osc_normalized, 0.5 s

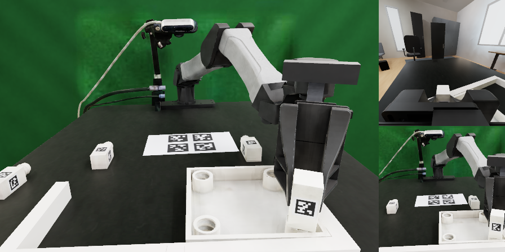R 705 122 64, 92 -39 -2, -39 -92 3, 26. Camera 982 -15 251, -95 2 -31, 3 100 -3

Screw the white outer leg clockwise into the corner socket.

[-0.001, 0.005, -0.005, -0.005, 0.004, 0.019, 0.63]
